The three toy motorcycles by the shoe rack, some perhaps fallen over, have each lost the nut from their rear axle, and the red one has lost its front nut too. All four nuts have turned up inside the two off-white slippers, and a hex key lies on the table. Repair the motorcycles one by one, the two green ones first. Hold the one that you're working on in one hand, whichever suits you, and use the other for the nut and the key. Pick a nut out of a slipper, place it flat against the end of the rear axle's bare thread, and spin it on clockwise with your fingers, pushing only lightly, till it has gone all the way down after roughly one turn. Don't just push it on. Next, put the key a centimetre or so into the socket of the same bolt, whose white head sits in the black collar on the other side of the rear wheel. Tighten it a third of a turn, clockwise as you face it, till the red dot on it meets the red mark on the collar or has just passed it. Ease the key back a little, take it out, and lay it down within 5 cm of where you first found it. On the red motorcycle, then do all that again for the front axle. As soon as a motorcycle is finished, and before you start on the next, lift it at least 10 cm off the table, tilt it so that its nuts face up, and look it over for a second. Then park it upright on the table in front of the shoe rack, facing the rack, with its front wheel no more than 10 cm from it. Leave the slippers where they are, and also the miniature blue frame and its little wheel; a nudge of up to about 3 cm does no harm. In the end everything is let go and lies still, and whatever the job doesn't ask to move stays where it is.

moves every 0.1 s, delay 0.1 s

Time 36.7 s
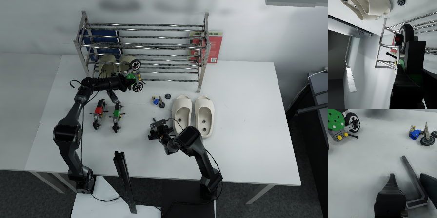C559 R485837421466553578592500540041 L460767449583535544448521583023

R502508496497500499469
R502507496497500499482
R503507495497500498493
R503507495497500498493
R502507496498500498493
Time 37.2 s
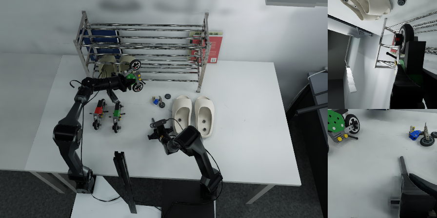C559 R485837421466552578592501539008 L460767449583535544448521583023

R502496496
R503486497
R503477497
R501469499
R500472502
R497475506505501503493
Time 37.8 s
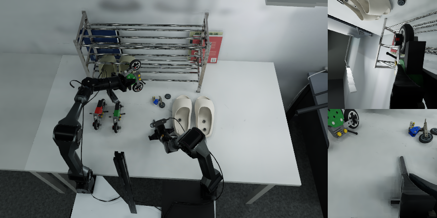C559 R487835418469560574592499540008 L460767449583535544448521583023

R496478507506500504493
R496479508506500504493
R495478508506501504493
R495479508506500504493
R496482507506500503493
